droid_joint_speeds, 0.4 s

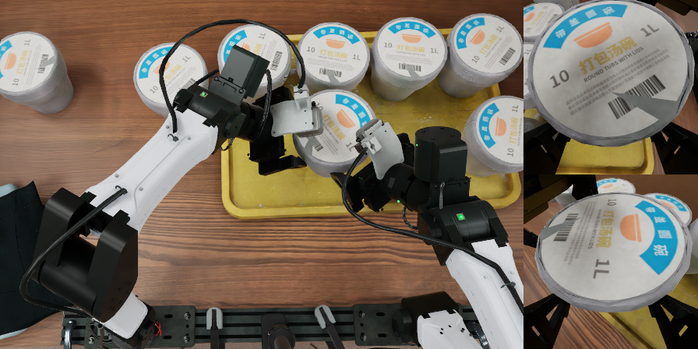R joints 9 56 38 -28 -22 -20, 270 -143 171, 57 48 -67, 62 -79 -3, 93. L joints -31 102 76 -36 36 50, 316 -44 163, 4 -70 -72, -100 -3 -3, 94. Camera 19 16 897, 30 1 -95, -1 -100 -1

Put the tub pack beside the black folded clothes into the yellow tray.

[-0.63, -0.01, 0.04, -0.23, -0.27, -0.35, 0.00, -0.24, 0.42, 0.49, -0.05, 0.04, -0.03, 0.00]
